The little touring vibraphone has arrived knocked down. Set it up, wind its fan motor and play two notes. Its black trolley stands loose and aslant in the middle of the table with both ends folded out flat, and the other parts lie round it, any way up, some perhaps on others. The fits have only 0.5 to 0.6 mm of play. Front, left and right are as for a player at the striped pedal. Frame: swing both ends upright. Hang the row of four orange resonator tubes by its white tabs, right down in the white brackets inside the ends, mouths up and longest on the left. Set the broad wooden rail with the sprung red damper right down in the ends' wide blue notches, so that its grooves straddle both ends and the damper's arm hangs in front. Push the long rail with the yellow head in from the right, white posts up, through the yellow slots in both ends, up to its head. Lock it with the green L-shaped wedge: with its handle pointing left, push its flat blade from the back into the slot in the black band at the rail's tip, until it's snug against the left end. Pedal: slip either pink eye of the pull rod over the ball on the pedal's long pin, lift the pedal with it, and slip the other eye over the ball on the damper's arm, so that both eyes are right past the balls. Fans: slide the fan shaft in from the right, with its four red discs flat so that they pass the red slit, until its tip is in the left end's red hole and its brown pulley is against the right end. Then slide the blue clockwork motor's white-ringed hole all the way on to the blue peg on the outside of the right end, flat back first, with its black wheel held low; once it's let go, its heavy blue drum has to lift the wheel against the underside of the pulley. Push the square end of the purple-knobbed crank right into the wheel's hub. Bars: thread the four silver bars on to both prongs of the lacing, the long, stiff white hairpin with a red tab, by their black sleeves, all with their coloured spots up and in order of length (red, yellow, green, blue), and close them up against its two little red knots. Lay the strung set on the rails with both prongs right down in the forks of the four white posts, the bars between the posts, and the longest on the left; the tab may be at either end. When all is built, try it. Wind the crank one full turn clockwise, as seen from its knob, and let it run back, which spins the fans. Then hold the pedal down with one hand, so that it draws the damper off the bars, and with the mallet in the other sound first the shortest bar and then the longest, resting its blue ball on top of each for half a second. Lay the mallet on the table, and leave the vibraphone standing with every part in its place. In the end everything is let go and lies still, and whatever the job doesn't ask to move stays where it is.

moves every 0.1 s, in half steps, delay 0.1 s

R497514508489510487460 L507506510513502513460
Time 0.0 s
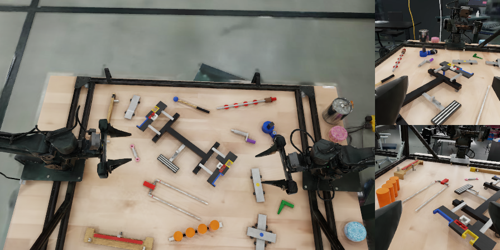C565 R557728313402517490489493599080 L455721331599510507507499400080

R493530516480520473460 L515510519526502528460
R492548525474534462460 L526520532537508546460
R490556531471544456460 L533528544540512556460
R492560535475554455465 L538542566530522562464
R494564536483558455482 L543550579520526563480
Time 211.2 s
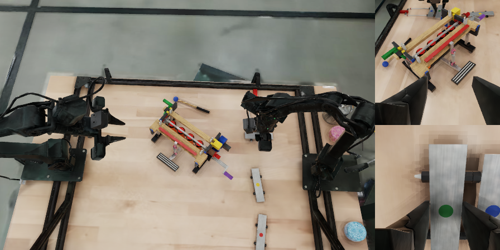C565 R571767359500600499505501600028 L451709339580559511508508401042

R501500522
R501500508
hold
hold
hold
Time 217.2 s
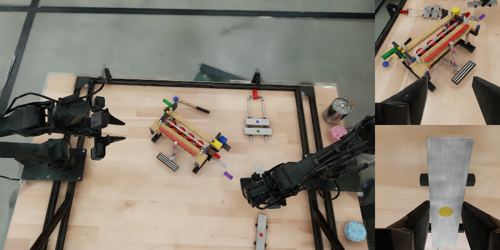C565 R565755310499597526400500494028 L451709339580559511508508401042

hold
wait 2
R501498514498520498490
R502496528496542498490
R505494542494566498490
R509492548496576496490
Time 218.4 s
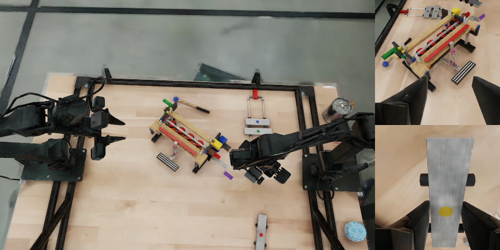C565 R568752325521597513432505574028 L451709339580559511508508401042

R515494545500580494490
R510520556504578500490
R500540564508576505490
R502554556508558503490
R503556546506540502490
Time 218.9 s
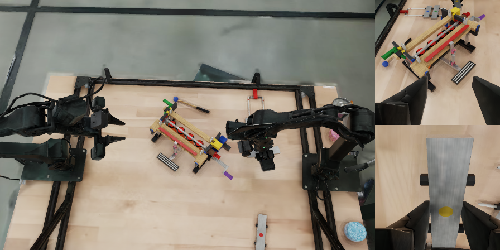C565 R570756338526597500493502600028 L451709339580559511508508401042

R504552528502518500490
R499546518502506502490
R498526506
R502508502
hold
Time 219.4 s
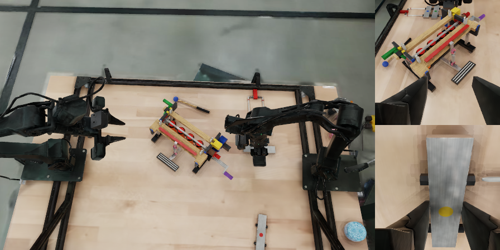C565 R570766343525597499506500600028 L451709339580559511508508401042

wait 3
R500504502
R502508502
R500506504
R500506502500498498490
R502510502
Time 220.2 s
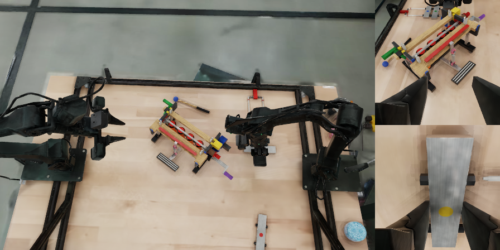C565 R571767344525597499506500600028 L451709339580559511508508401042

R502508502
R500500500
R500500500
R498498500
R498498500
hold
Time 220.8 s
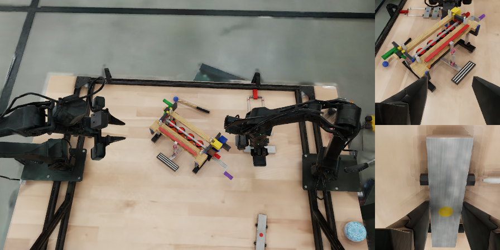C565 R571767344526597499505500600028 L451709339580559511508508401042

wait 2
R500500506
R503498508
R503500508
R501500508
R501500510
R501500512
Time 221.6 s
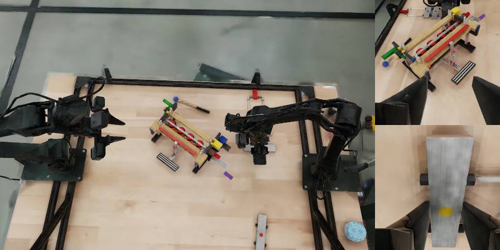C565 R571767346526597499505500600028 L451709339580559511508508401042

R503500508
R501500508
R499500508
R499500510
R501500508
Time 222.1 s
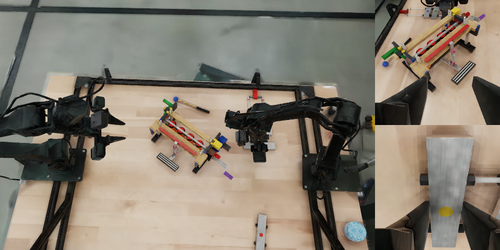C565 R571767348525597499505500600028 L451709339580559511508508401042

hold
hold
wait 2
R501500514
R502500526
R502498536
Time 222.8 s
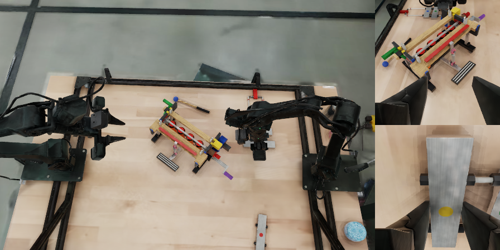C565 R571767350525597499505500600028 L451709339580559511508508401042

R504498536
R502498536
R502498538
R500500536
R502500536
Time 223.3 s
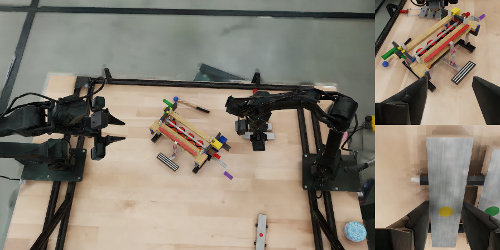C565 R572767359525597498505500600028 L451709339580559511508508401042

R501500522
R501500508
hold
hold
hold
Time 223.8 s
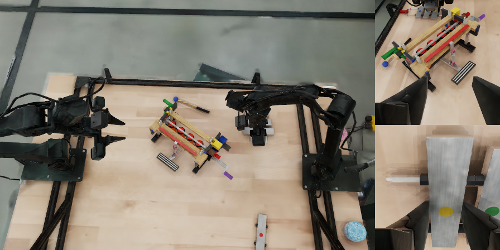C565 R572767363525597498505500600028 L451709339580559511508508401042

hold
R500500500502500502514
R500500500502500500505
hold
hold
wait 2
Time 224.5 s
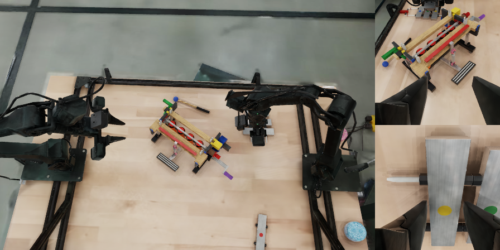C565 R572767363525597499505500600033 L451709339580559511508508401042

hold
R494472498
R488444499498500500500
R488434469496492500500
R494438436492484497500
R508446407490474493500
R521450394488470493500
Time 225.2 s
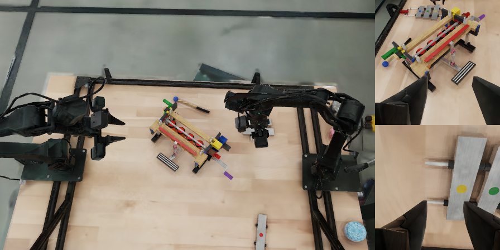C565 R570756357527596498499502600033 L451709339580559511508508401042

R539454391487468491500
R545454395487468489500
R556458398489466489500
R562460400489462489500
R502488408494452502500
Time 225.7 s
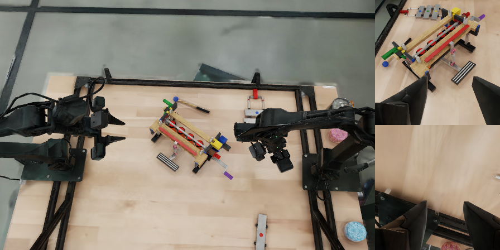C565 R580742329536593498470514594033 L451709339580559511508508401042

R443514415497444516500
R416528409496442524500
R426526402493444522500
R441524395491448521500
R449522389491450521500
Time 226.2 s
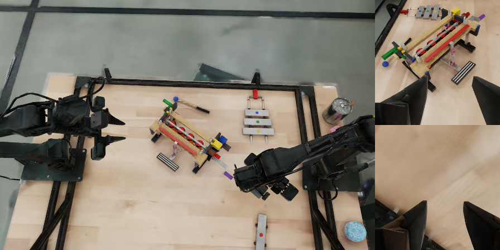C565 R568746306522597508429510569033 L451709339580559511508508401042

R464522382491450519500
R474520377489452519500
R489518382489456515500
R497516390489460513500
R502512412491468511500
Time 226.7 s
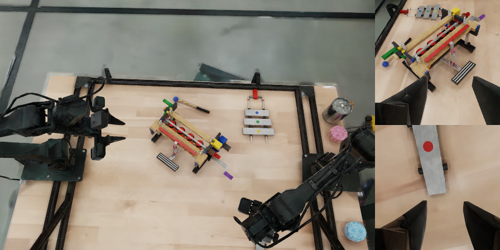C565 R562751277504600505406503534033 L451709339580559511508508401042

R506508432493476508500
R504504466496488502500
R501500490
hold
hold
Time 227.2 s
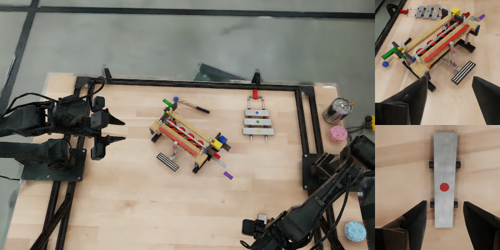C565 R563753266500600501402500521033 L451709339580559511508508401042

hold
hold
R498526498500500502510
R496552498498498502510
R498558500498498500506
R498550500
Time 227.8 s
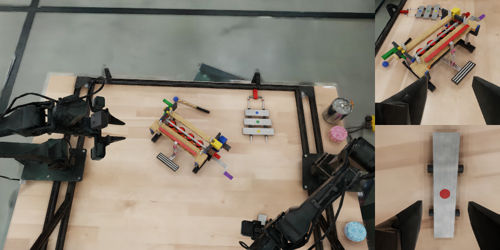C565 R562759266499600500402499520042 L451709339580559511508508401042

R498542498
R500542498
R500524498
R502508500
hold
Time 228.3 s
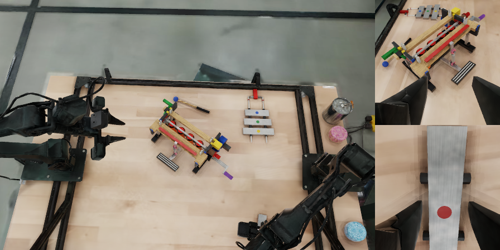C565 R562768266499600500402500520042 L451709339580559511508508401042

hold
hold
hold
R500500500500500500460
R498500500500500500460
R500500502500500500472
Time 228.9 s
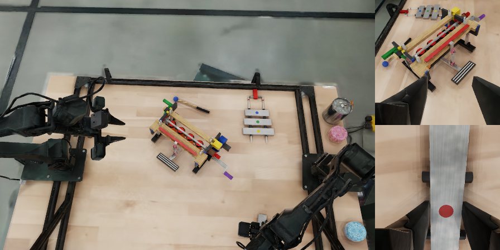C565 R562768266500600500402500520028 L451709339580559511508508401042

R500500500500500500474
R500502500500500500474
R500500498500500500474
R500474500
R500446500
R502436500
R502440500
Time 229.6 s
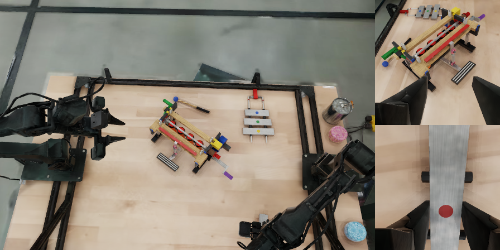C565 R562761266500600500402500520028 L451709339580559511508508401042

R498464498
R500486500
hold
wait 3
R496496534502516500490
R492492569504530498490
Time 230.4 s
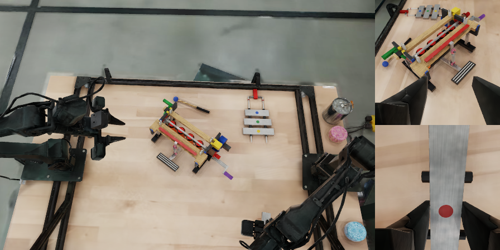C565 R562755267500600500402500521028 L451709339580559511508508401042

R497490606506548494490
R504486622506556494490
R512490631506564494490
R514494631504566494490
R504506630500568498490
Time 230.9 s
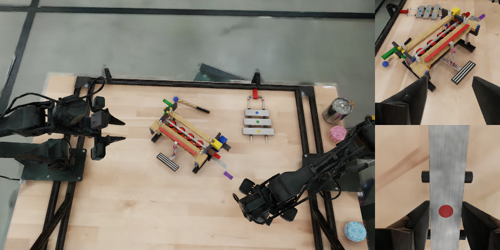C565 R563752294505600503422502562028 L451709339580559511508508401042

R494514631498568504490
R500520628498570506490
R512520629500570506490
R528520622500570506490
R538520618500568506490
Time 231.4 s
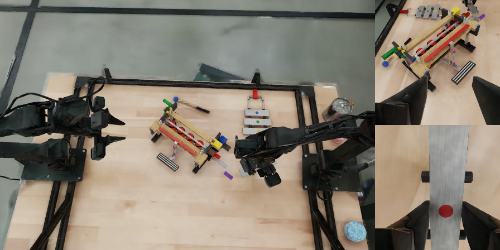C565 R565756326503600500471501596028 L451709339580559511508508401042

R534528588500552504490
R528538564500536504490
R514544533500514502490
R505544520
R498524506
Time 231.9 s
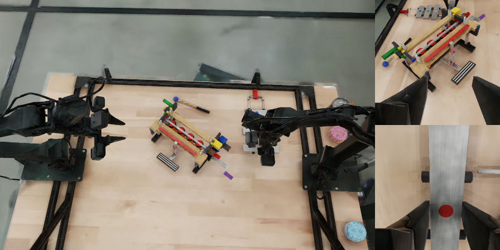C565 R571764343500600500505500600028 L451709339580559511508508401042

R500508502
hold
hold
hold
hold
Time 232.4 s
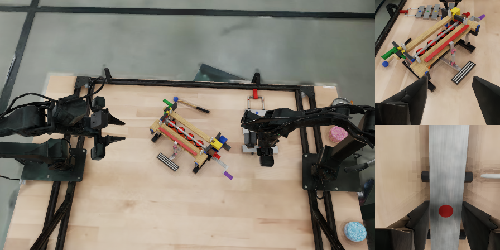C565 R571766343500600500504500600028 L451709339580559511508508401042

R500504502
R500508502
R500506502
R500506502
R500508502
R500506502
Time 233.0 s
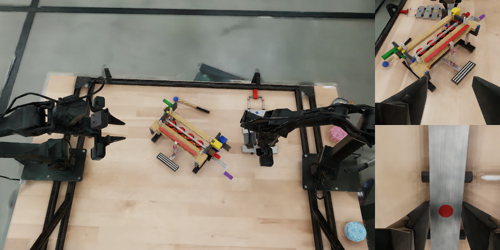C565 R571767344500600500504500600028 L451709339580559511508508401042

R500500500
hold
R498498500
R502498500
hold
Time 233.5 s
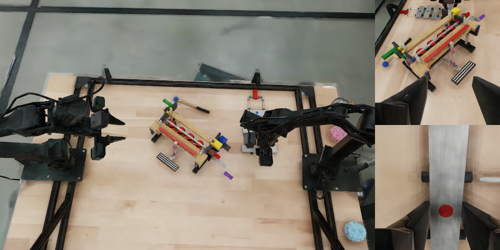C565 R570768344500600500504500600028 L451709339580559511508508401042

R502498504
R503498508
R503498508
R501498510
R501498510
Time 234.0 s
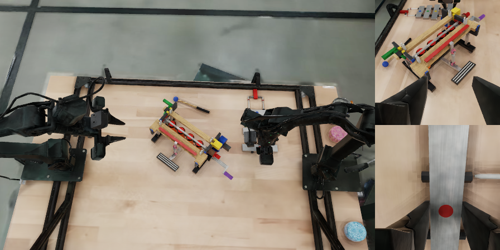C565 R571767345500600500504500600028 L451709339580559511508508401042

R501500510
R500500506
R501500508
R499498510
R501500510
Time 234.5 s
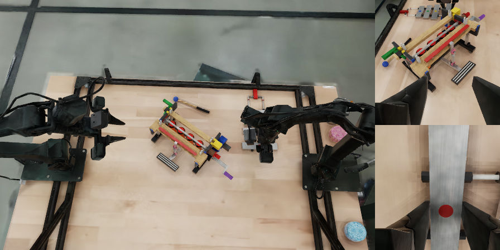C565 R571767347500600500504500600028 L451709339580559511508508401042

R500500506
R500498504
hold
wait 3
R501500510
R503500518
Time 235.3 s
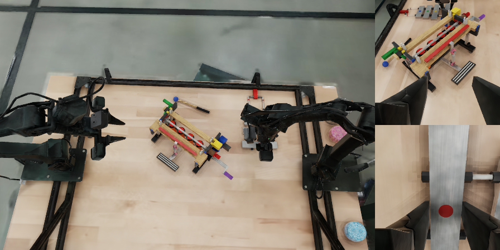C565 R571767349500600500504501600028 L451709339580559511508508401042

R504500528
R502500534
R502498538
R502498538
R502498538502502500490
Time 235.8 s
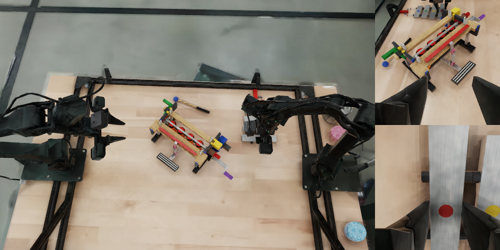C565 R572767356499600499504501600028 L451709339580559511508508401042

R500500538
R499500522
R501500508
hold
hold
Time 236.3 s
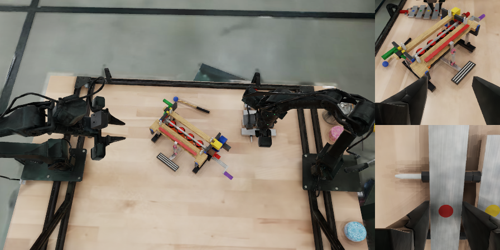C565 R572767362499600500505500600028 L451709339580559511508508401042

hold
R500500504
R503500508
R501500508
R501500508
R499498510
R501498510
R498498506
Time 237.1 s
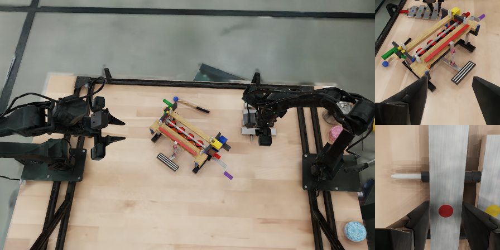C565 R572767362499600498505502600028 L451709339580559511508508401042

R500500500500500500490
R500500500
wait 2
R498500504500500500514
R498500504500500500505
R500500502
hold
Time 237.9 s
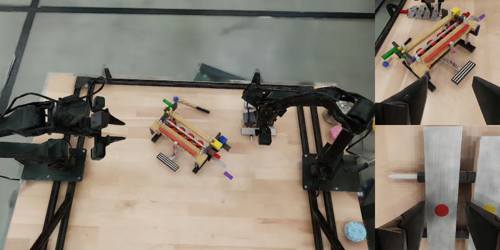C565 R572767363499600499505501600034 L451709339580559511508508401042

hold
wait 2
R500470500
R500442502
R490436533499502480500
R484446561497504458500
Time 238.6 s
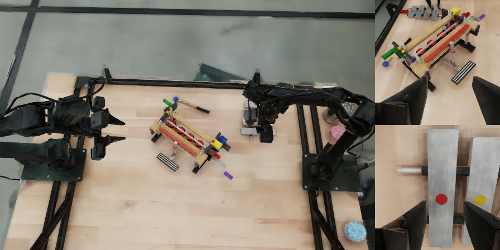C565 R571760364501600498505502600033 L451709339580559511508508401042

R475464580500502444500
R479480581500500438500
R482492567501498448500
R487496549499498460500
R496500524499498480500
